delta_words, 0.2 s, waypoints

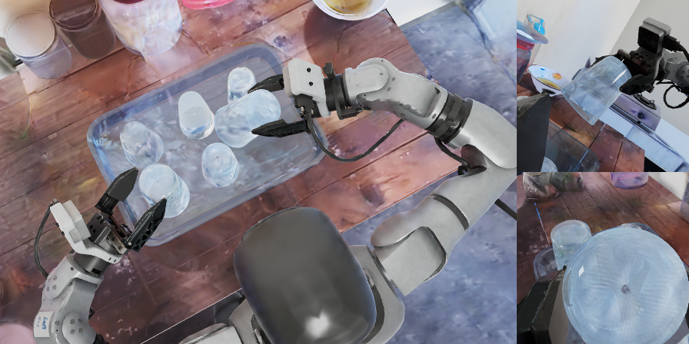R -6 761 288, -95 30 -11, -11 2 99, 57. L -158 733 164, 61 -21 76, 60 -51 -62, 79. Camera 991, -1 97 25, 100 1 0

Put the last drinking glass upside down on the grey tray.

R right 13 down 40 away 12 tipaway 1 cw 5 tipright 18 close 41 L left 10 up 3 near 15 tipnear 4 ccw 5 tipleft 6 open 1
